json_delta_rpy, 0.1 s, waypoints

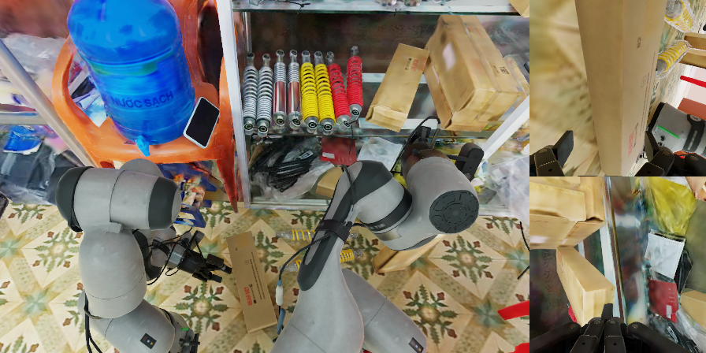R 367 -409 562, 82 -25 -52, -50 15 -85, 0. L 185 103 55, -24 -84 -49, 14 -52 84, 80. Camera -119 -43 1143, 56 0 -83, -1 -100 -1

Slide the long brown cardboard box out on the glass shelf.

{"right": {"position": {"x": 0.2, "y": 0.0, "z": -0.1}, "rotation": {"roll": 0.0, "pitch": 0.1, "yaw": -0.1}}, "left": {"position": {"x": 21.0, "y": 12.2, "z": 73.5}, "rotation": {"roll": -2.4, "pitch": -1.2, "yaw": 1.6}}}
